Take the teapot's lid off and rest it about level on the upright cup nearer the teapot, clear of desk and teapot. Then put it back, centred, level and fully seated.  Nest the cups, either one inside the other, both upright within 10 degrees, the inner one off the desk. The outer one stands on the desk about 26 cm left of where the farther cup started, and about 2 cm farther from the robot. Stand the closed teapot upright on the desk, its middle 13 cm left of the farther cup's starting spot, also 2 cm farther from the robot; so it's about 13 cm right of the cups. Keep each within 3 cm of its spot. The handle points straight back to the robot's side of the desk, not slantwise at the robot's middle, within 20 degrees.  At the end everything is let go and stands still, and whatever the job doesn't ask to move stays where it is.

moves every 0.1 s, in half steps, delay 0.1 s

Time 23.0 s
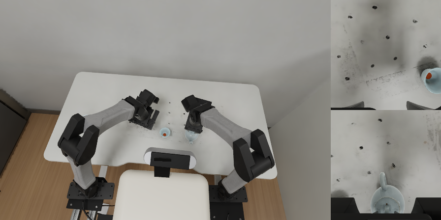C560 R543719343511594532595499468027 L480721350512595529591501459074

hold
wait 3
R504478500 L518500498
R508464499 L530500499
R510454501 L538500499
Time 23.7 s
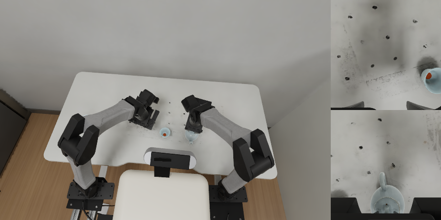C560 R543718343511594531595499468025 L480721350512595529591501459074

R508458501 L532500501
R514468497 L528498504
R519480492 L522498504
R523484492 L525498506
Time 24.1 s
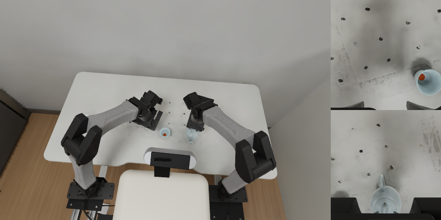C560 R544714344512594532594500467025 L485721350513595530591500459074

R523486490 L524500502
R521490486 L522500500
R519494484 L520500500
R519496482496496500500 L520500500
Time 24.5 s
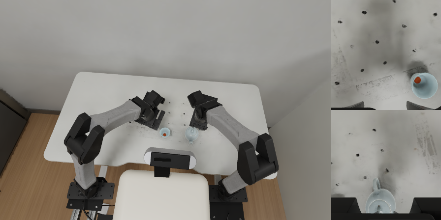C560 R548713345512594533594500466025 L488721350513595530591500459074

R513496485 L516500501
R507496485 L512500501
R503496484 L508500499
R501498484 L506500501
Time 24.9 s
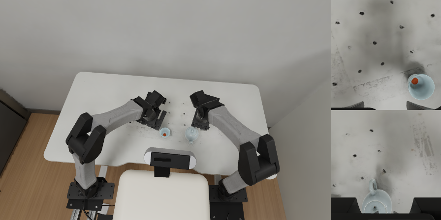C560 R550713345512594533594499467025 L489721350513595530591500459074

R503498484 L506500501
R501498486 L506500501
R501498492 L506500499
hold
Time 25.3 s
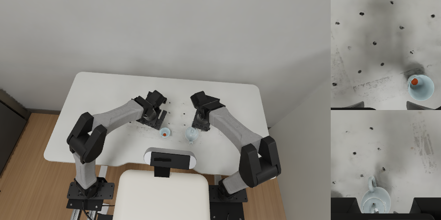C560 R550712343511594532595500468025 L490721350513595530591501459074

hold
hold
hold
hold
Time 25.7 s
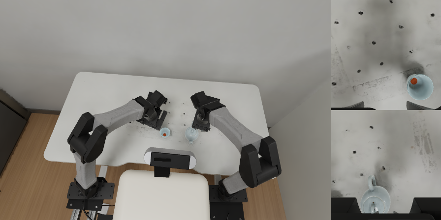C560 R550712343511594532595500468025 L490721350512595529591501459074

R518500500 L518500494
R536500499 L537500485
R554500499 L554500475
R554498501 L556500471
R545496504 L546500476
